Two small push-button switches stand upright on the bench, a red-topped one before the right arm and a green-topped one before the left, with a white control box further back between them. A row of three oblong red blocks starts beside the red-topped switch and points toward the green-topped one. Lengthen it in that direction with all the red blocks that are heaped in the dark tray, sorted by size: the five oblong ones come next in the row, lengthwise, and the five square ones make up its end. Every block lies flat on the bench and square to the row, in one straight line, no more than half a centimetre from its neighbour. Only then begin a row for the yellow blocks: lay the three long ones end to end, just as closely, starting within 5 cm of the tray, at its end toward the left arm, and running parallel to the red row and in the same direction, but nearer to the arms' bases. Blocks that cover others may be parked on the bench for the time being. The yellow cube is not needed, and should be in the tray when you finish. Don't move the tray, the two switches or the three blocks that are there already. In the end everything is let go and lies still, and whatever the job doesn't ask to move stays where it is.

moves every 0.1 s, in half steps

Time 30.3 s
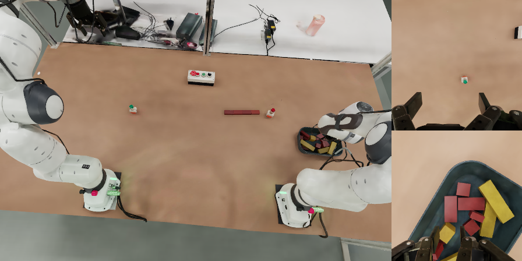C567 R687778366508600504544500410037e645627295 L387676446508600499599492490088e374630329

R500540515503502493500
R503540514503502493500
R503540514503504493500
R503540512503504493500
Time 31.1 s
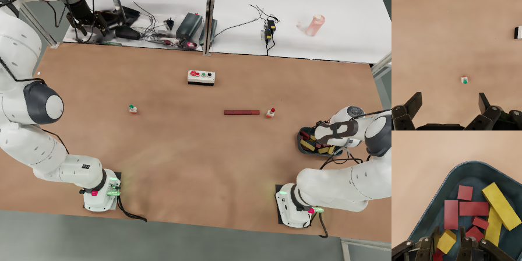C567 R688783367515599507544499410037e647629300 L387676446508600499599492490088e374630329

R501540512
R501540513
R503540514
R504540517
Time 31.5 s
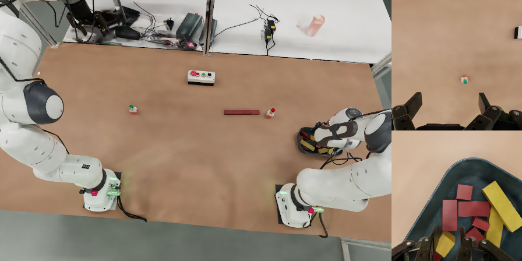C567 R688785367515599507544500410037e649630303 L387676446508600499599492490088e374630329

R505540518
R505542518
R506540520
R508540521
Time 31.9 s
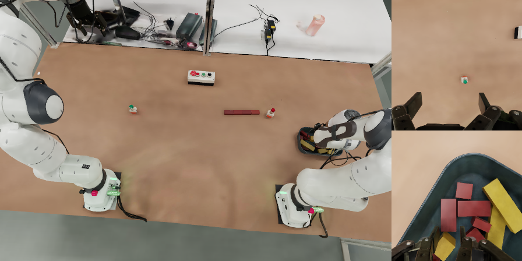C567 R687788366514599507544500410037e650631305 L387676446508600499599492490088e374630329

R510538522
R508532517
R508526512
R506522511
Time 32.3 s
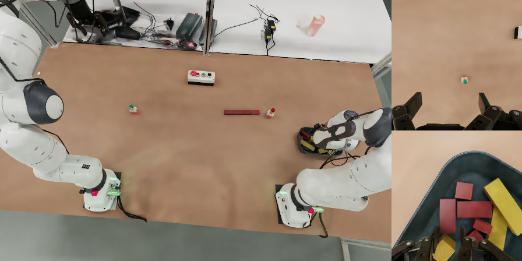C567 R688790366514599507544500410037e651631307 L387676446508600499599492490088e374630329

R505518513
R504518515
R504518515
R504518515
R504518515
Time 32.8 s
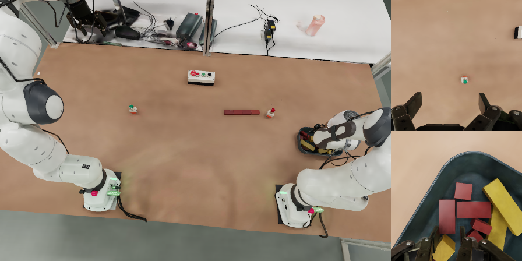C567 R688790366515599507544500410037e651631308 L387676446508600499599492490088e374630329

R504518515
R503518512
R505514509
R505506504
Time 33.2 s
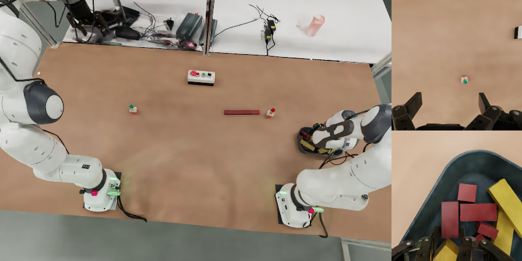C567 R688792368515599507543500410037e651633311 L387676446508600499599492490088e374630329

hold
R501494498
R499492497
R497492497
R497492497
R497492497
R497492497
R497492497
R497492497
R497492497
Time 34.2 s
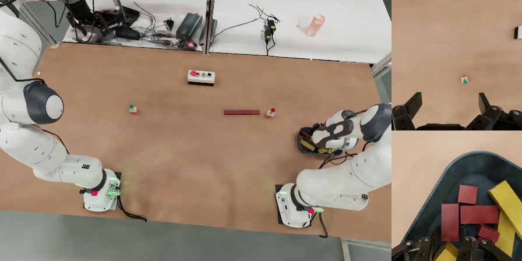C567 R689793368515599507543500410037e652633312 L387676446508600499599492490088e374630329

R497494497
R497496497
R496498494
R496500494
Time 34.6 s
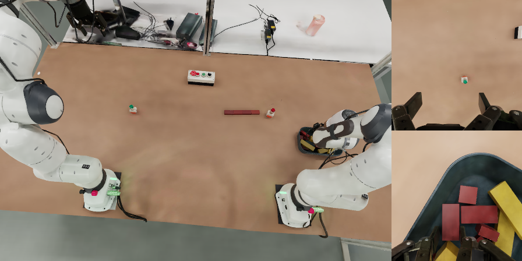C567 R689792368515599507543500410037e651633311 L387676446508600499599492490088e374630329

R496500494
R500500496
hold
hold
hold
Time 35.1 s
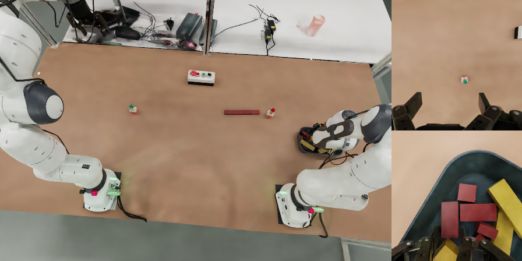C567 R688792368515599507543500410037e651633311 L387676446508600499599492490088e374630329

R502500501501500498464
R502500501501500498464
R500500500501500498464
R497502503500500500473
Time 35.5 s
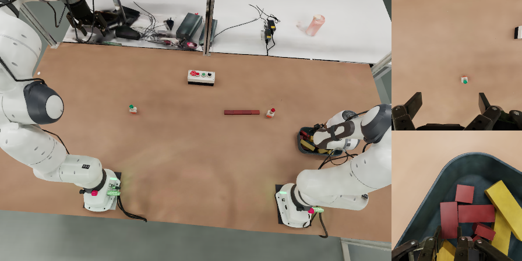C567 R689792367516599507543500410027e651633311 L387676446508600499599492490088e374630329

R494502504500500500473
R496502505500500500473
R497502503
hold
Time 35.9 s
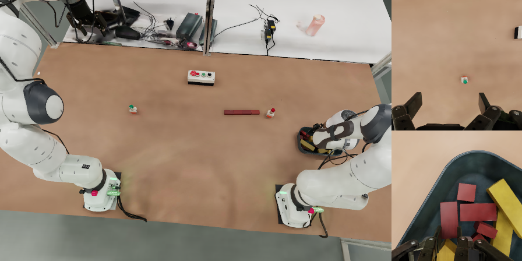C567 R688792368516599507543500410027e651633311 L387676446508600499599492490088e374630329

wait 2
R500486491
R498472484
R496436470
R494400458
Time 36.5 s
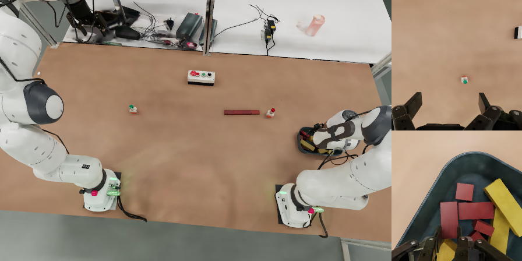C567 R688789367516598507542500409027e649631306 L387676446508600499599492490088e374630329

R494368449
R493348442
R468364453504500502490
R443388466503502503490
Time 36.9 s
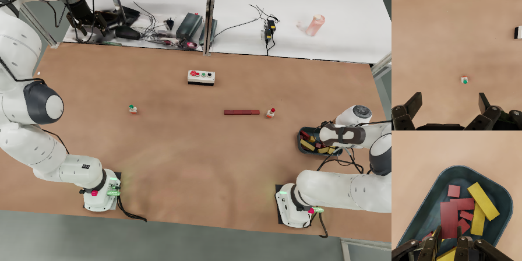C567 R687771361517598506542498409027e642626283 L387676446508600499599492490088e374630329

R395430495503504503490
R358462525501506503490
R331490546499510502490
R321506555498512504490
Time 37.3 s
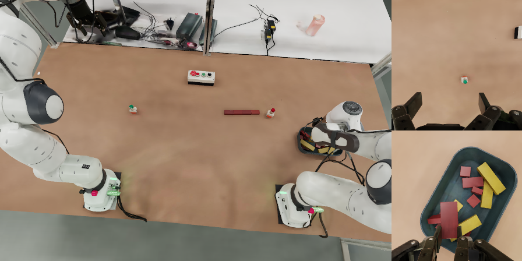C567 R668764364517598508539501408027e636626270 L387676446508600499599492490088e374630329

R320514556497514503490
R325520561497514503490
R328526564495516502490
R325530574494516504490
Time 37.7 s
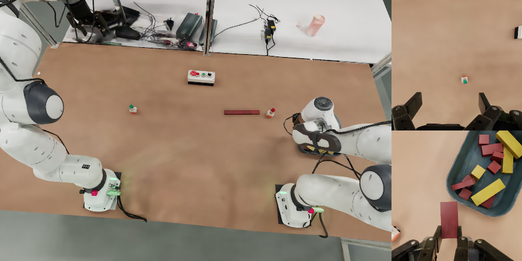C567 R642765371518598509533503406027e633626274 L387676446508600499599492490088e374630329

R321534579491518505490
R315538583491518505490
R309540582489520506490
R307542581489518506490
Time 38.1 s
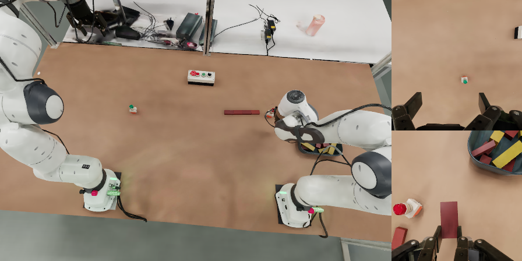C567 R617767380519598508525504403027e630626288 L387676446508600499599492490088e374630329

R305544581489518506490
R307544581489518504490
R309546582492516503490
R307548581492516503490
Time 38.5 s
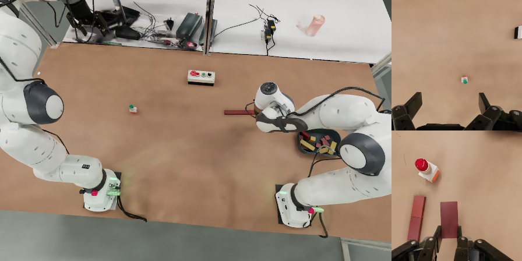C567 R591770389518598506516503401027e625630305 L387676446508600499599492490088e374630329

R305548581493516501490
R305548581491516500490
R303550580491514500490
R303552580491514500490
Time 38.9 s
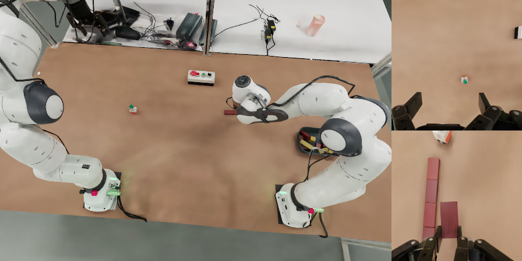C567 R564773398518598504508503400027e617639321 L387676446508600499599492490088e374630329

R310560578493512501490
R319568578493512501490
R347578570494510499490
R372584562494508499490
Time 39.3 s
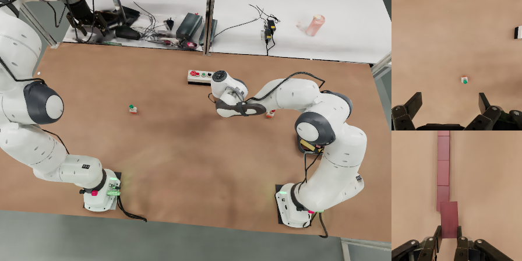C567 R540778406517598503504502400027e606652333 L387676446508600499599492490088e374630329

R408588549494506499490
R435586539494504499490
R462572527494502499490
R477558518
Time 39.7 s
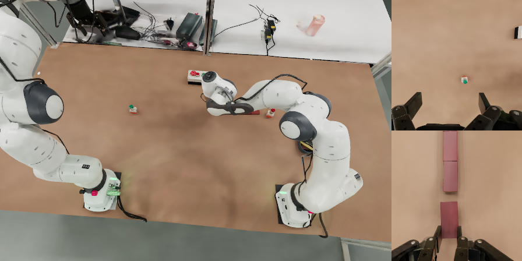C567 R532787411517599502502501400027e599662339 L387676446508600499599492490088e374630329

R488538508
R494524499e487520505
R495520498e488516503
R491518496
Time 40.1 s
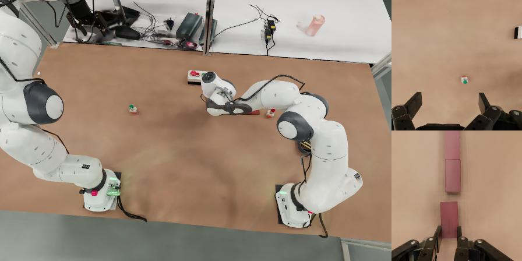C567 R532788412518598502502502400027e598664339 L387676446508600499599492490088e374630329

R488516493
R486516492495502502490
R488516493494502504490
R488516493494502504490
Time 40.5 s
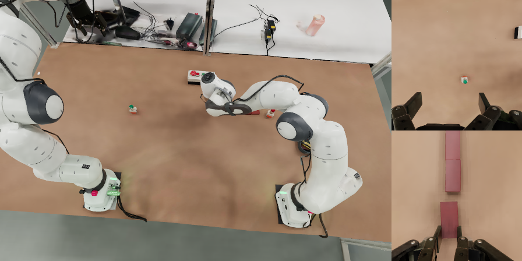C567 R532789412519598502502502400027e598664339 L387676446508600499599492490088e374630329

R488514493494502504490
R489514495495502502490
R490514498
R493512501
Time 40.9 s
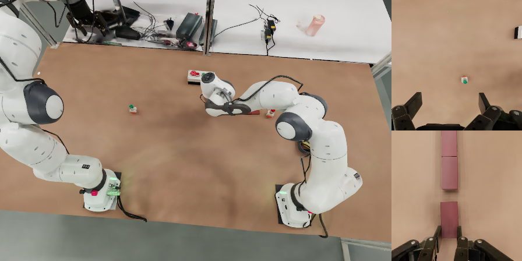C567 R531790411518598501501500400027e597665339 L387676446508600499599492490088e374630329

R496508500
hold
hold
R503494499
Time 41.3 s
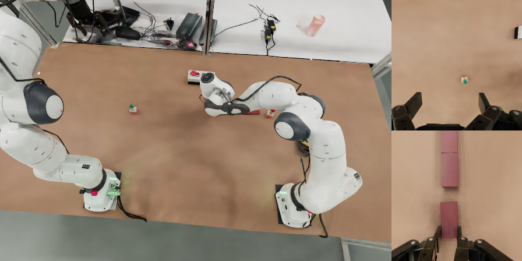C567 R531791412518598500501500400027e597666340 L387676446508600499599492490088e374630329

R503494499
R501496498
R502496496
R502498496
R502498496
R503498499
R503498499
R503498499
R503498499
R503498499
R503498499
R507498499
R510500498
R519500497
R528502497500502500490
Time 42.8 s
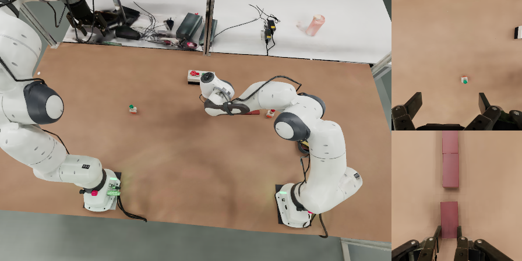C567 R531791412518598500501500400027e597666340 L387676446508600499599492490088e374630329

R532504497
R532502497502504501490
R528500497
R521498496
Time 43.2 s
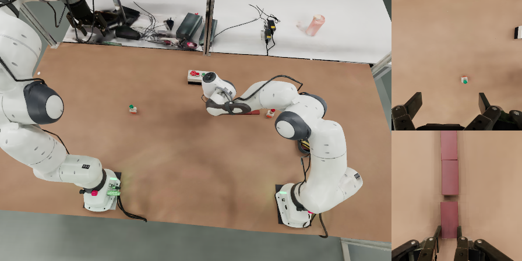C567 R534792412519598498500498400027e598666341 L387676446508600499599492490088e374630329

R515496496
R512496497
R510496498
R510496498
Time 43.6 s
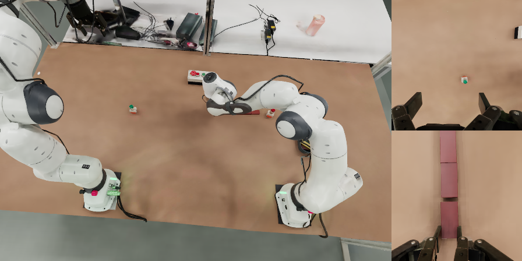C567 R535792411519598498500498400027e598665340 L387676446508600499599492490088e374630329

R509498500
R511498500
R512498499e499484488
R508496497e497486488
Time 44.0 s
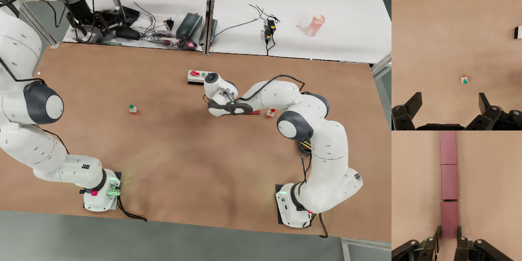C567 R536792412518598499499499400027e599664340 L387676446508600499599492490088e374630329

R503496497
R499496497
R497498497
hold
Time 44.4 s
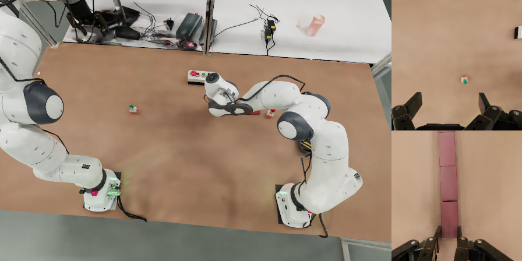C567 R536791411518598500499500400027e599663339 L387676446508600499599492490088e374630329

hold
hold
hold
hold
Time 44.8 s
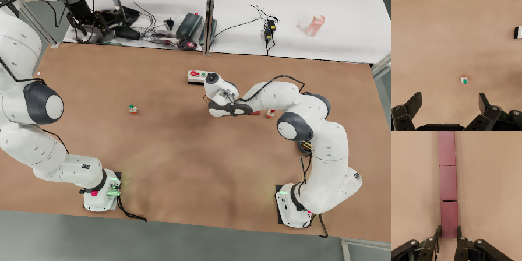C567 R536791411518598500499500400027e598663338 L387676446508600499599492490088e374630329

hold
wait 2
R497500501500500500520
R497500501500500500520
R497500501500500500520
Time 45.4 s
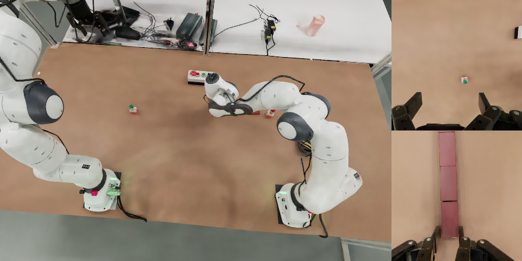C567 R537791411518598500499500400039e598663338 L387676446508600499599492490088e374630329

R497500501500500500514
hold
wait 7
R503484499
R504468495
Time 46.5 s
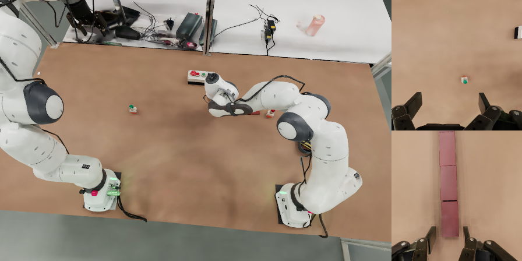C567 R536791411517598501500501400047e599662338 L387676446508600499599492490088e374630329

R520440489
R537420481
R587420462496500500500
R632426449
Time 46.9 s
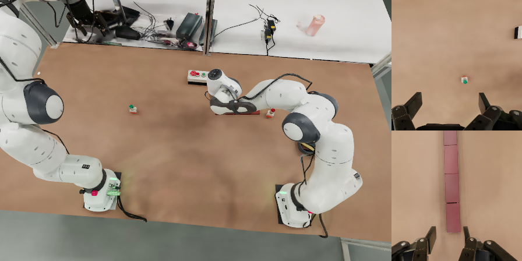C567 R540781411516599501500502400047e602656334 L387676446508600499599492490088e374630329

R674446432495500502500
R694460421
R701472411499498506500
R697478405499498506500
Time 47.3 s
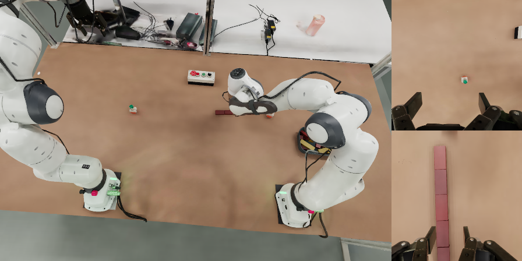C567 R566776405515599499500499400047e615642325 L387676446508600499599492490088e374630329

R693478403501498507500
R690476406501498507500
R687474412503498508500
R687474416503498508500
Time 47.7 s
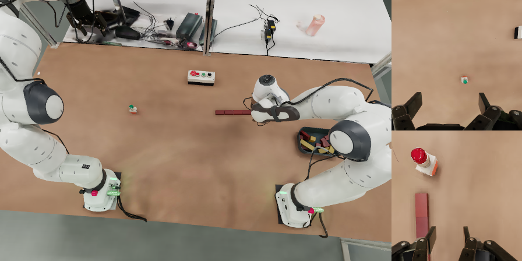C567 R594774393511599498500498400047e625632311 L387676446508600499599492490088e374630329

R687472418503498508500
R685472422504498506500
R682472423504498506500
R680472424504498506500
